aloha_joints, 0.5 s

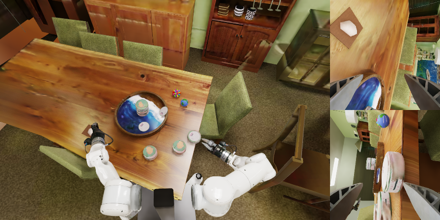R joints -22 -28 -57 -69 153 7 76, 418 -264 47, 65 75 -13, 1 -18 -98, 67. L joints -87 91 53 -127 -101 15 59, 464 451 197, 85 31 -43, 40 15 90, 68. Camera -117 -8 1259, 56 1 -83, -1 -100 -2
[-1.515, 1.597, 0.917, -2.222, -1.762, 0.253, 1.030, 0.84, -0.377, -0.496, -0.998, -1.204, 2.674, 0.127, 1.328, 0.83]

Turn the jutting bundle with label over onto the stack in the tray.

[-1.515, 1.597, 0.917, -2.222, -1.762, 0.253, 1.030, 0.85, -0.620, -0.612, -0.864, -0.963, 2.733, 0.291, 1.455, 0.84]
